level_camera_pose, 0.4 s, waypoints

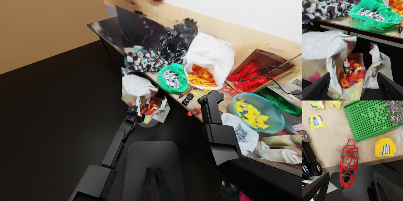R 391 570 274, 18 98 11, 49 1 -87, 70. L -80 565 254, 35 37 86, 92 3 -39, 75. Base. Camera 681, 0 87 50, 100 0 0
R598643318518598511549501413070 L480641314535537586592503461075 B500500500

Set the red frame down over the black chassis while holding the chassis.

R595650318514599505539499408072 L501650304543533584589501454075
